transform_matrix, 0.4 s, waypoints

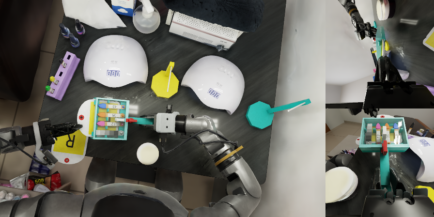R 217 9 68, -5 87 -48, 99 11 10, 18. L 169 177 115, 38 -89 -26, 6 31 -95, 3. Camera 146 30 859, 15 -9 -99, 17 -98 11
right matrix: -0.137 0.989 -0.053 0.217 0.472 0.112 0.875 0.009 0.871 0.095 -0.482 0.068; gripper: 0.018
left matrix: -0.924 0.065 0.377 0.169 -0.341 0.306 -0.889 0.177 -0.173 -0.950 -0.260 0.115; gripper: 0.003

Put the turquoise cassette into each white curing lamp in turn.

right matrix: -0.146 0.988 -0.052 0.218 0.473 0.115 0.873 0.013 0.869 0.103 -0.484 0.069; gripper: 0.000
left matrix: -0.922 0.070 0.382 0.171 -0.347 0.292 -0.891 0.172 -0.174 -0.954 -0.245 0.117; gripper: 0.000
